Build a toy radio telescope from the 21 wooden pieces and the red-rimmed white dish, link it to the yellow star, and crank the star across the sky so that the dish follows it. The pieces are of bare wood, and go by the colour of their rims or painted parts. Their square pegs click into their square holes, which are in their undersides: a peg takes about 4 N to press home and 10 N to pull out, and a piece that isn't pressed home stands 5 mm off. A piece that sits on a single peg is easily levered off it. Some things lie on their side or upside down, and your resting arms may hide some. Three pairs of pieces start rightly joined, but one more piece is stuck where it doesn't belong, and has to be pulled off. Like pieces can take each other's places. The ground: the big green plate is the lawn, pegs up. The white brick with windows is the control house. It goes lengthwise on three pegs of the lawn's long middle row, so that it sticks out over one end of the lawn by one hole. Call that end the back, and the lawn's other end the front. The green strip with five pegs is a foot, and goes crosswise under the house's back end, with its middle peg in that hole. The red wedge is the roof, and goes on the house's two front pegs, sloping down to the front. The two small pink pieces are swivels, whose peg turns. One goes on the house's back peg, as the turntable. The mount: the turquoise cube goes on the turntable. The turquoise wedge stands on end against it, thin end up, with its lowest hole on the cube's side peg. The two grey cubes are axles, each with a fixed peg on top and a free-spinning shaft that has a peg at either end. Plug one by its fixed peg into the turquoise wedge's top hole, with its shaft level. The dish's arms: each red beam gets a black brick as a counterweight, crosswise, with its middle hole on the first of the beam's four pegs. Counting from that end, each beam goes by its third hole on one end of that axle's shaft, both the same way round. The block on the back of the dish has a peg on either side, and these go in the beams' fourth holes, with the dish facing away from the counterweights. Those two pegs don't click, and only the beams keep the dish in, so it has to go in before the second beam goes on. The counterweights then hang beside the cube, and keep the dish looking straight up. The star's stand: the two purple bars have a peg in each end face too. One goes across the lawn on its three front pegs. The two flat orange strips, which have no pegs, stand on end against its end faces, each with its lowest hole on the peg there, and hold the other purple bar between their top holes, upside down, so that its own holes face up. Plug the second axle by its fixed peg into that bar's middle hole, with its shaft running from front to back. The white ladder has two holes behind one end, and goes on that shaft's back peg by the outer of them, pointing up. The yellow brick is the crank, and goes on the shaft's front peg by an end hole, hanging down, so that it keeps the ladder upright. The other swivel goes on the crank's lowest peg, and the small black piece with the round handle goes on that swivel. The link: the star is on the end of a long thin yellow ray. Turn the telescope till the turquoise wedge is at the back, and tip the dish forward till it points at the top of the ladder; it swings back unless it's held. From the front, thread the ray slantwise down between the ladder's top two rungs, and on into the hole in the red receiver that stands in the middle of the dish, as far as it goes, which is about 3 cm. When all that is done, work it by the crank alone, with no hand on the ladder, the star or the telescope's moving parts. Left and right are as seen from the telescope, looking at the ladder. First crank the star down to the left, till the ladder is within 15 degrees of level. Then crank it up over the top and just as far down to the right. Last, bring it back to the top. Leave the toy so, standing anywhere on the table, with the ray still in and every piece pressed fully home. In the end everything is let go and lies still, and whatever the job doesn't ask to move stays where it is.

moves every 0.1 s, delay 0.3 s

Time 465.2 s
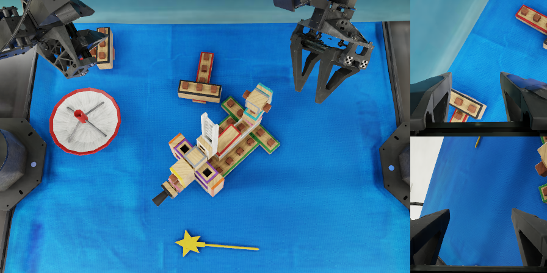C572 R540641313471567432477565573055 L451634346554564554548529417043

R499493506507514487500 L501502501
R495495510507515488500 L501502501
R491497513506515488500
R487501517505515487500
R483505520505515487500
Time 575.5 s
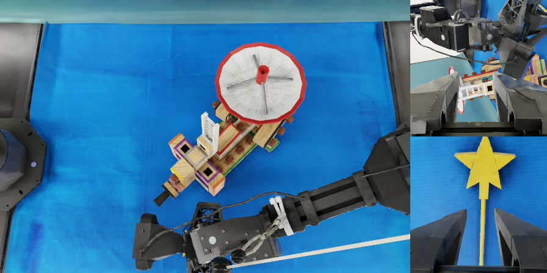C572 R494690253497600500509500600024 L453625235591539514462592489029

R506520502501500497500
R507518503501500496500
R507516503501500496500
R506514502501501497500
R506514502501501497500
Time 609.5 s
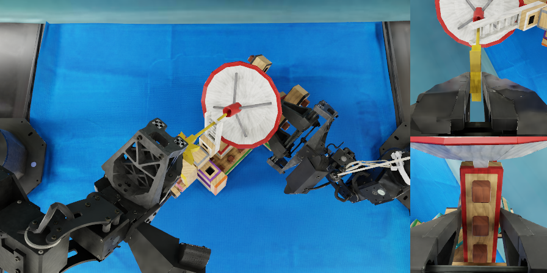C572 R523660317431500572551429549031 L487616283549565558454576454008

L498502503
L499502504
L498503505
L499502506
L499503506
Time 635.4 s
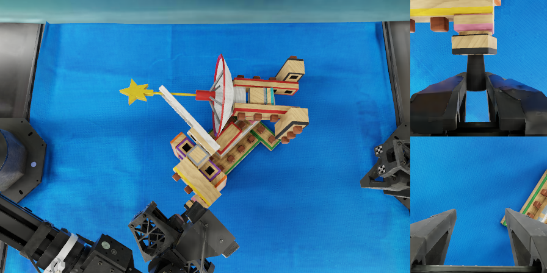C572 R563648275456589487411459519043 L485668265516583554565532431015

L500499498
hold
L500499498
hold
hold
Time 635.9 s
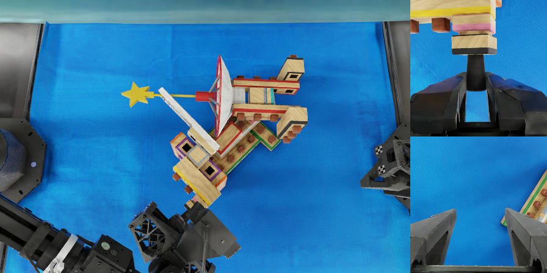C572 R563648275456589487411459519043 L485667265516582554565533432015

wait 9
L500503500
L499506500
L498509501
L497512502
L495515503
L495517504
L494518506
L493519507
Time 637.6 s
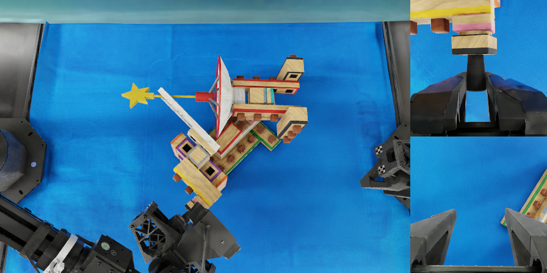C572 R563648275456589487411459519043 L485668264517583554565532431015

L491519508
L490519509
L489517510
L489516511
L488514512
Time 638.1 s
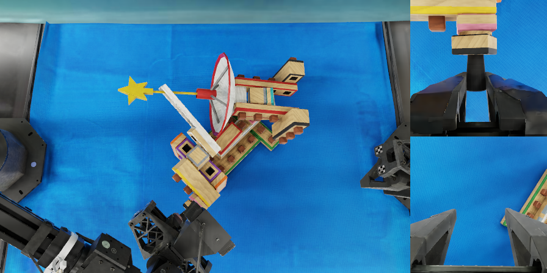C572 R563648274456589487411459519043 L483674266517582554564532430015

L488512512
L487510512
L488508512
L487507512
L487506512
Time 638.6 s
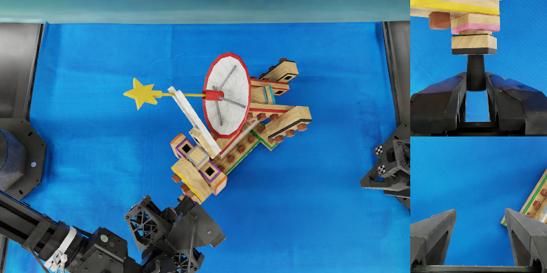C572 R563648274456589487411459519043 L480678269517582554564533430015

L489504510
L490504510
L490503511
L491503510
L491503510
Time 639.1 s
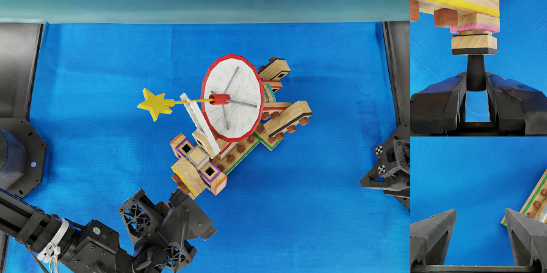C572 R563648274456589487411459519043 L477680272518582554563533430015

L491502511
L492502510
L493501508
L494501507
L495501507500497500490
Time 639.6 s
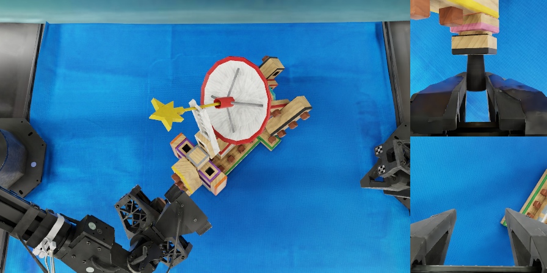C572 R563648274456589487411459519043 L475680274517583554563533429015

L495502506
L495502506
L497501504
L498500503
L498500502
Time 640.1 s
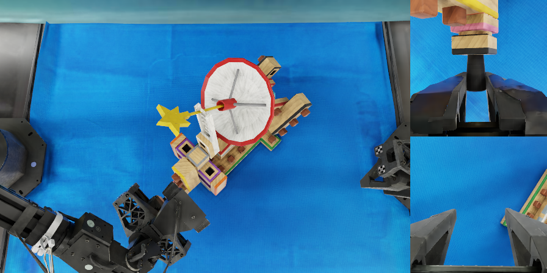C572 R563648274456589487411459519043 L474681275517582554564533430015

L499501502
hold
hold
hold
hold
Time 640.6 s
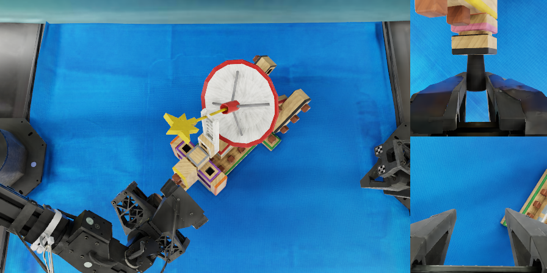C572 R563648274456589487411459519043 L474681275516583554565533431015

L500500500501500500514
L500500500501500500513
L500500500500500500510
hold
hold
hold
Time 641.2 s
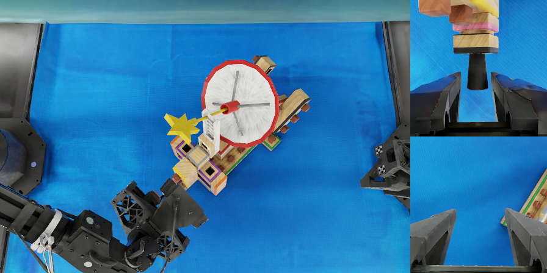C572 R563648274456589487411459519043 L474681276516582554565533431026

hold
L500498498
L500496497
L499493495
L499489491
L499485488
L499481485
L499478482
L498475481
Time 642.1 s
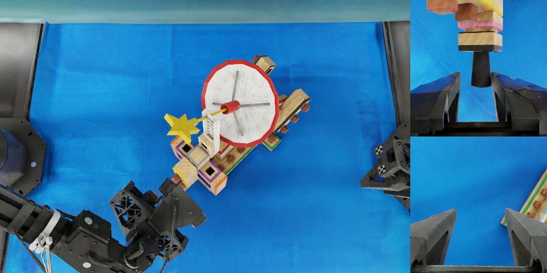C572 R563648274456589487411459519043 L472678274515582555566534433026

L499482486
L501490490
L502496495
L502496496
L502496496
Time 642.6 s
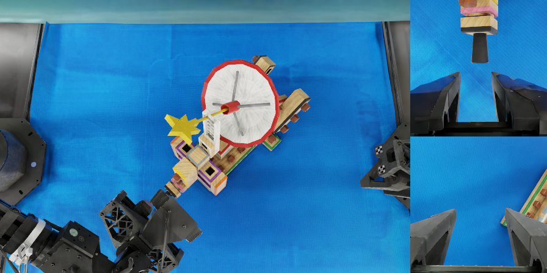C572 R563648274456589487411459519043 L471672270515582555565533432026

L502497496
L502497496
L501499498
hold
hold
hold
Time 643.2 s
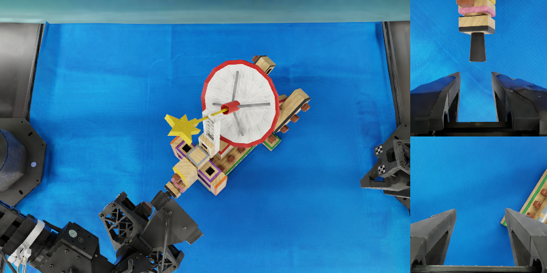C572 R563648274456589487411459519043 L472671269516582555565533432026

hold
hold
hold
hold
hold
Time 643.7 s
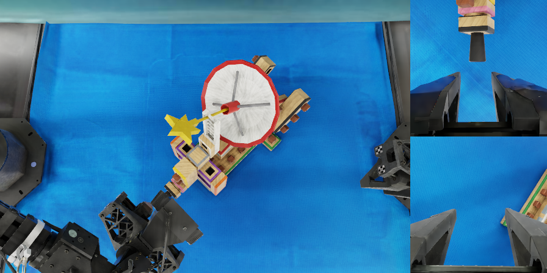C572 R563648274456589487411459519043 L472671269516582555565533432026

hold
hold
hold
hold
hold
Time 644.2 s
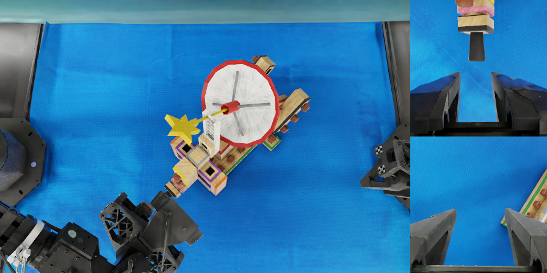C572 R563648274456589487411459519043 L472671269516582554565533432026

done
